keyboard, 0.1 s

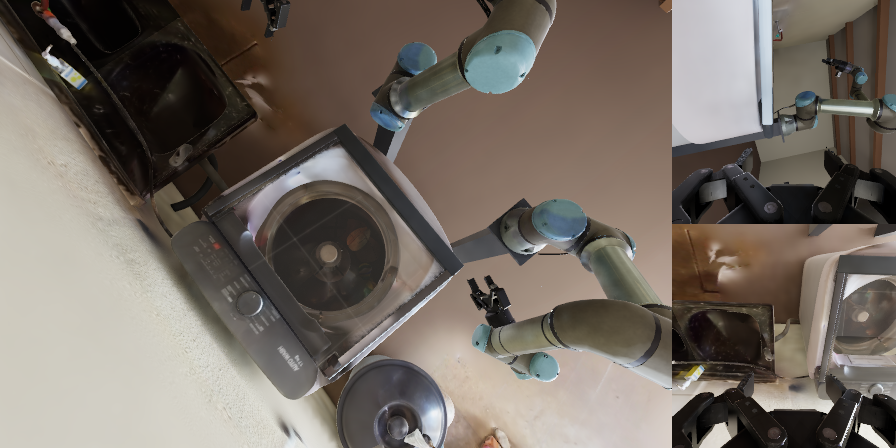R -190 791 634, -38 88 -27, 62 3 -78, 88. L 451 1196 49, -42 -3 90, 19 -98 6, 88. Camera 1806, 0 98 18, 100 0 0

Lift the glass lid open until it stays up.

L> a5 r1 w6
